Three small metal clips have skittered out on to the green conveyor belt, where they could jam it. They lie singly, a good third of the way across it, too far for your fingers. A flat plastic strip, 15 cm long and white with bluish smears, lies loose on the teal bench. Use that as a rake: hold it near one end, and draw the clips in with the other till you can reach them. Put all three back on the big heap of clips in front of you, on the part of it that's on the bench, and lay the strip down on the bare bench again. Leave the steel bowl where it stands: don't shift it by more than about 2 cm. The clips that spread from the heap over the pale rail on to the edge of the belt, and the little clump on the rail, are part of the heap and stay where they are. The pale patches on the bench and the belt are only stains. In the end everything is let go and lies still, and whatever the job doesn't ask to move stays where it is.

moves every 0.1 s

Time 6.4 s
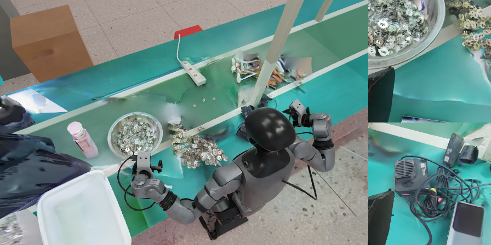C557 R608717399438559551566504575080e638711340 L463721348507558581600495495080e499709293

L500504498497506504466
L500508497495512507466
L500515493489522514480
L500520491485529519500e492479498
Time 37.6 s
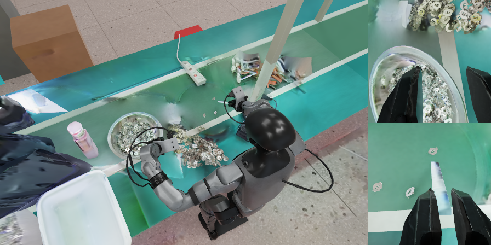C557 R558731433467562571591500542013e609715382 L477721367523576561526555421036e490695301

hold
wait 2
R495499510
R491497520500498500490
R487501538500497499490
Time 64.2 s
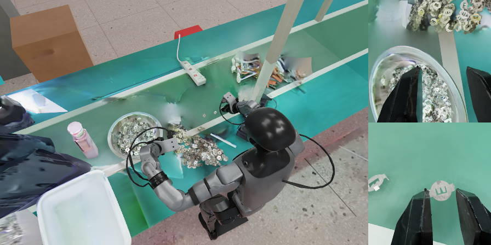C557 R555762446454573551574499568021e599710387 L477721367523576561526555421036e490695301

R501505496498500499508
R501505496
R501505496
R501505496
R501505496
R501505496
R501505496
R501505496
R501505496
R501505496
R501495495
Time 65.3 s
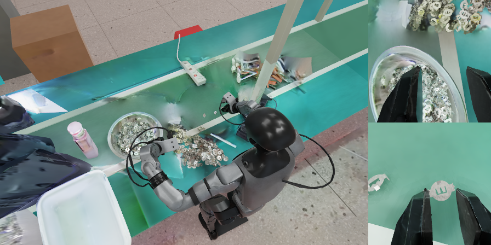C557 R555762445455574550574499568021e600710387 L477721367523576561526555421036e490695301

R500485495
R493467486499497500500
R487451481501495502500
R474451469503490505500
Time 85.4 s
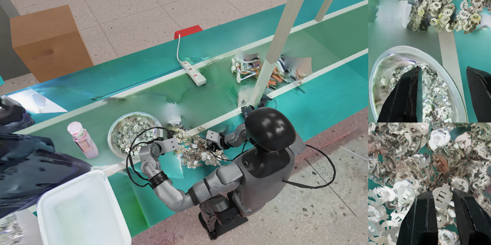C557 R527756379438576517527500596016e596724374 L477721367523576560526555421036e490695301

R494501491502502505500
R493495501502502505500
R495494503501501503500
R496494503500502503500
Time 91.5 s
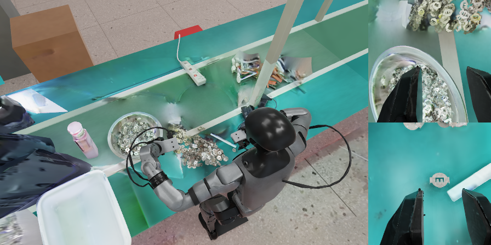C557 R564755379465592484460500592029e621697386 L477721367523576560526555421036e490695301

R493522495500499500495
R496520497
R499516499
R499513499
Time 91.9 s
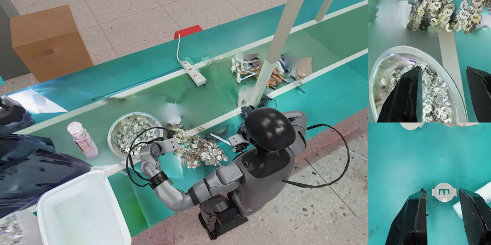C557 R563762378465592484460501592026e619701386 L477721367523576560526555421036e490695301

R499508499
R500505499
R500502498500499501495
R500502498499499501495
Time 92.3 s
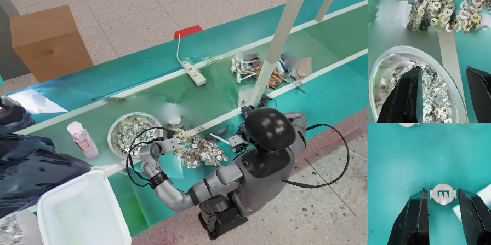C557 R563763378464592484460500592023e619702386 L477721367523576560526555421036e490695301

R500501498499499500495
R500501498500499500495
R501501498500499499495
R501501498500499499495
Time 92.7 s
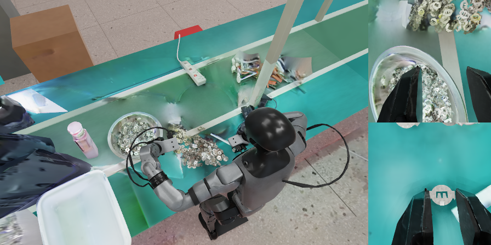C557 R562763379464592485459499591020e619702386 L477721367523576560526555421036e490695301

R501501498499500499508
R501501498
R501501498
R501501498
hold
R499489499
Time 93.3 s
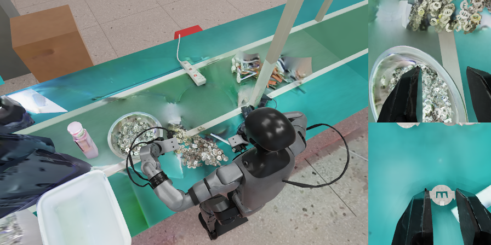C557 R563763379465592485459500591020e618702386 L477721367523576560526555421036e490695301

R497478499500501501500
R484463498499506506500
R472456500499511509500
R461468500499517512500
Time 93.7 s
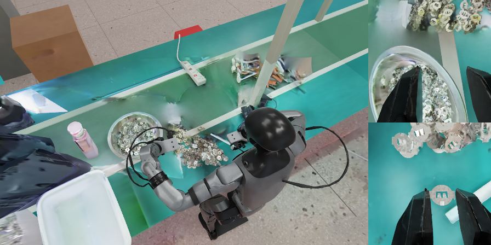C557 R556753377458590487467499594020e616703386 L477721367523576560526555421036e490695301

R456482500499520514500
R456493503499522515500
R456496507500523515500e479529486
R456498508500524515500e478525484
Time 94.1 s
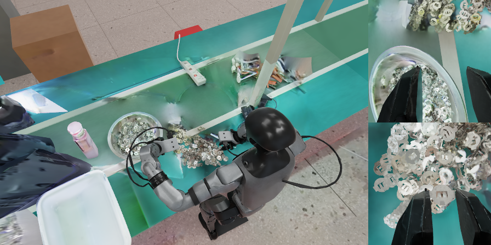C557 R541751377441581498492497600020e607715382 L477721367523576560526555421036e490695301

R455498505499523515500
R455500502498522515500
R456500505499521514500
R464506507501515510500
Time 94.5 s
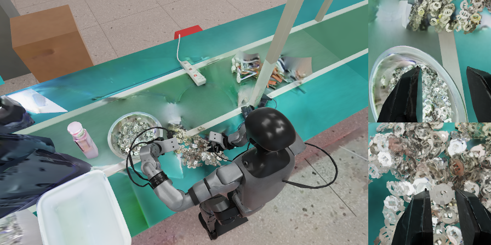C557 R525752376430570511517501599020e600723375 L477721367523576560526555421036e490695301

R473513506502509506500
R485513504502504503500
R491509501
R496503500
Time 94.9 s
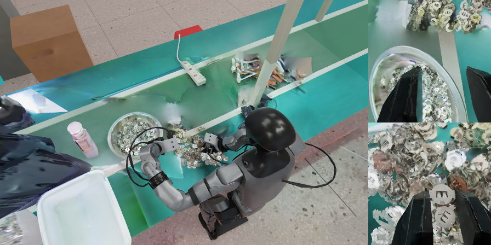C557 R521756378428568516523500597020e597725372 L477721367523576560526555421036e490695301

R497500499
hold
hold
hold
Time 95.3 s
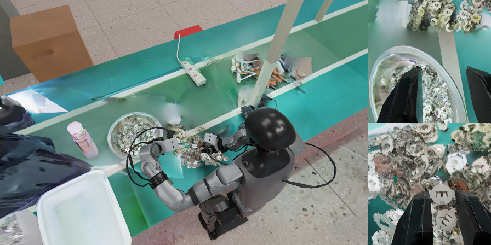C557 R520756378428567517523500597020e597725372 L477721367523576560526555421036e490695301

R500501500500500500514
R500501500500500500512
R500501500500500499507
hold
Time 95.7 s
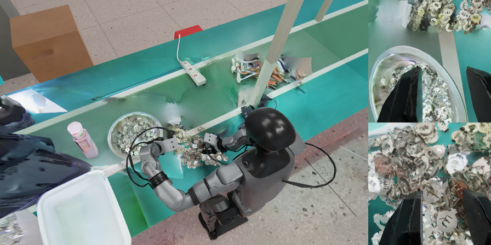C557 R520756378428567517523500597032e597725372 L477721367523576560526555421036e490695301

hold
hold
R504490501500500500518
R506480502500500500518
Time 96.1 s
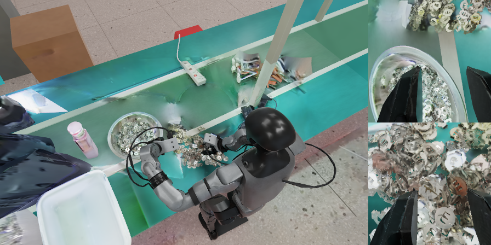C557 R521756378430569517523499597044e596725372 L477721367523576560526555421036e490695301

R516462503500501500510
R523450504500502501500
R523453504
R519463503499501502500e502494509
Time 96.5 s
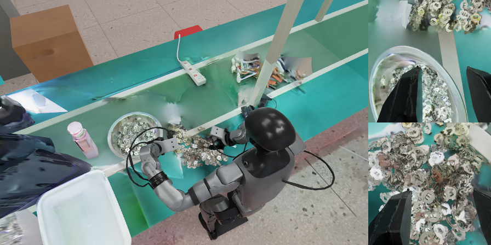C557 R529743380431570520526498597050e597724373 L477721367523576560526555421036e490695301

R510479501e503493510
R503488497
R497493496498500503500
R497494499
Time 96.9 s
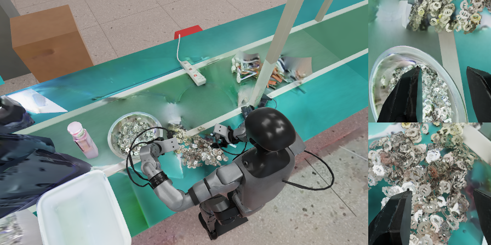C557 R531740380432570519526499597050e597723375 L477721367523576560526555421036e490695301

R497495500
R497495499
R498496499
R499497500
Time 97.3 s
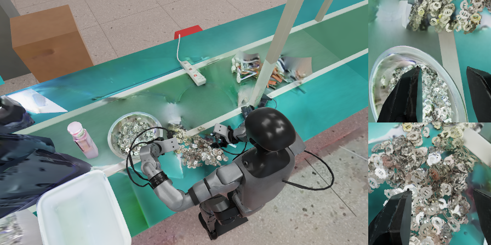C557 R531739380430569519526500597050e597723375 L477721367523576560526555421036e490695301

hold
hold
hold
hold
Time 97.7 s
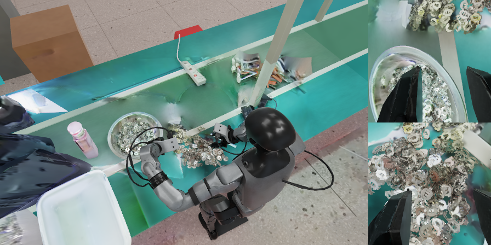C557 R530738380430569519526500597050e597723375 L477721367523576560526555421036e490695301

hold
hold
hold
hold
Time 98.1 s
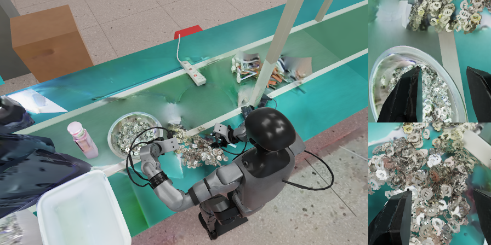C557 R530738380430569519526500597050e597723375 L477721367523576560526555421036e490695301

hold
hold
hold
hold
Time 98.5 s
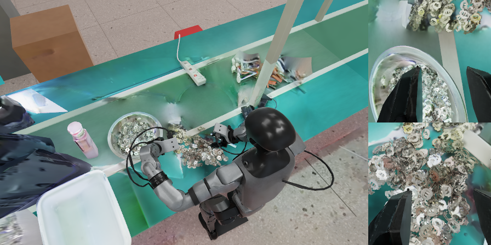C557 R530738380430569519526500597050e597723375 L477721367523576560526555421036e490695301

hold
hold
hold
hold
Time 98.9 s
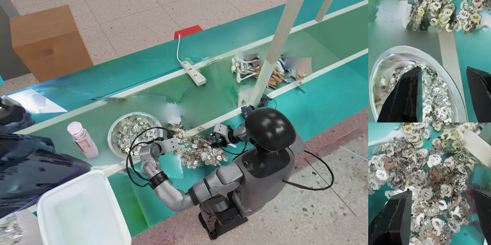C557 R530738380430569519526500597050e597723375 L477721367523576560526555421036e490695301

done
